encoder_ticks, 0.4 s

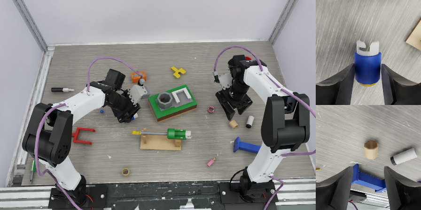R joints 4 101 75 -63 -2 -22, 288 -290 79, 2 4 -100, 44 -90 -3, 49. L joints -23 98 62 -32 20 39, 310 133 51, 18 -45 -87, -92 -40 2, 40. Camera -182 16 959, 51 -1 -86, -3 -100 -1
2097,3197,2898,1337,2027,1803,49,1783,3159,2751,1681,2276,2494,40

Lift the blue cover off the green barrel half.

2096,3208,2875,1356,2048,1794,49,1794,3179,2729,1742,2282,2497,30
